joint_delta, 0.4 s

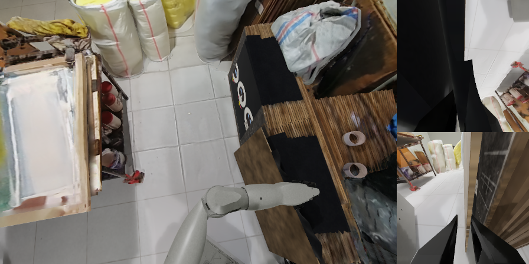R joints 13 -39 20 65 -38 30 50, 383 -314 276, 58 79 -23, 77 -61 -16, 25. L joints 74 11 -92 -59 -20 11 88, 681 -15 555, -1 23 -97, -77 62 15, 7. Torso joints -625. Base. Camera 381 304 1716, 25 20 -95, 57 -82 -3

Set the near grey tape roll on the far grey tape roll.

R593418446611448462483501 L513502509489500502508514 B500500499
